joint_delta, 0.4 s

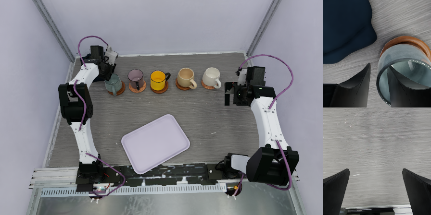R joints -9 69 62 -49 -3 -6, 281 -343 176, 55 -3 -83, -4 -100 0, 90. L joints -1 124 100 -31 2 25, 531 306 78, 57 -5 -82, -38 -90 -21, 28. Camera -174 -5 954, 49 1 -87, -3 -100 -2

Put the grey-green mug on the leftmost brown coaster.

R500500500500500500501 L500449521411507491501
